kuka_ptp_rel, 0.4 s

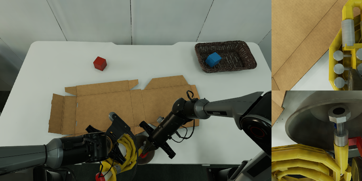R joints 40 107 -41 62 50 34, 104 -25 86, -45 55 -71, -74 -67 -5, 0. L joints -71 82 -37 19 46 -41, 125 111 126, 23 0 -97, -66 -74 -15, 14. Camera -1 17 750, 49 -1 -87, -2 -100 0

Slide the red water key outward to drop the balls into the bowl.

R: PTP_REL {A1 -0.27, A2 0.05, A3 -0.33, A4 -0.18, A5 0.37, A6 -0.11}
L: PTP_REL {A1 -0.26, A2 -0.04, A3 0.04, A4 0.02, A5 -0.18, A6 0.49}
L: GRIP(0.0)
